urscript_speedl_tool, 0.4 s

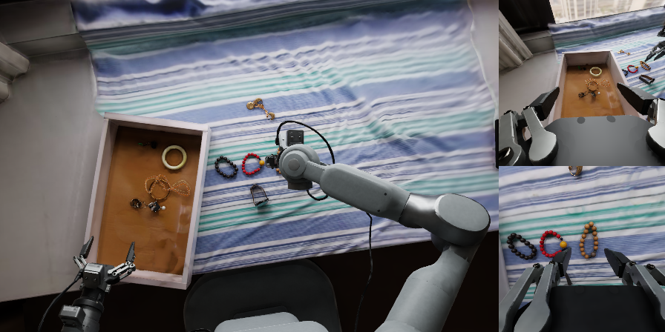R 92 1271 122, -4 100 9, 100 4 4, 64. L -351 1084 -94, 11 59 80, 99 -1 -13, 100. Camera 1328, 0 100 8, 100 0 0

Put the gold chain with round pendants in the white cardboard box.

speedl(in_tool([0.193, -0.051, 0.006, 0.16, 0.20, -1.00]), a=5) # right
rq_move(140) # right
speedl(in_tool([0.000, 0.000, 0.000, 0.00, 0.00, 0.00]), a=5) # left
rq_move(0) # left
